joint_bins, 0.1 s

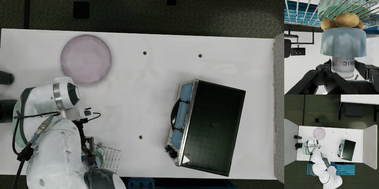R joints 28 55 2 -89 18 58 13, 210 242 197, -96 -26 -6, 26 -97 0, 57. Camera 504 28 935, 4 -2 -100, 2 -100 3

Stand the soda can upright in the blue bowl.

128 128 128 128 128 128 128 253
